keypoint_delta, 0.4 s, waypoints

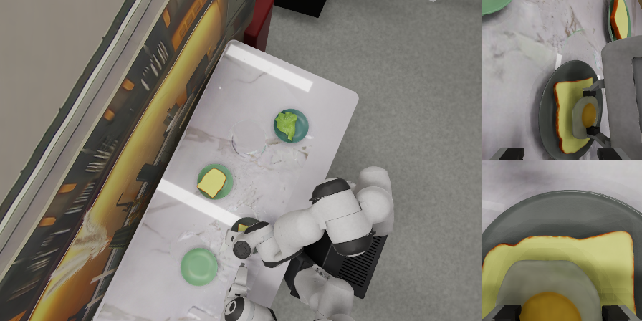R 36 1313 -232, 11 99 -1, -96 11 24, 53. L 2 1251 -362, 17 71 69, 18 -71 68, 48. Camera 1361, 0 99 10, 100 0 0

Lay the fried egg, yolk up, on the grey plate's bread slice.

R496512503492501499500499497 L502500500500497503500503497
